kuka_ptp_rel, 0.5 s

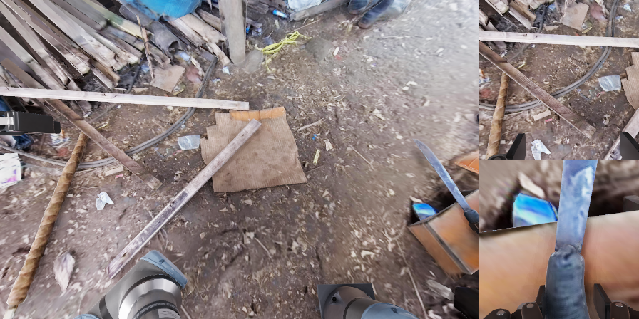R joints -134 -98 -122 -50 90 -62, 237 -723 66, 0 0 -100, 31 -95 0, 49. L joints -44 -53 -112 -85 70 43, 373 369 408, 47 0 -88, -1 -100 0, 88. Camera 148 7 748, 42 -1 -91, -2 -100 0

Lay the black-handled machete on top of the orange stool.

R: PTP_REL {A1 -0.01, A2 -0.06, A3 0.00, A4 0.00, A5 0.04, A6 -0.02}
R: GRIP(74.6)
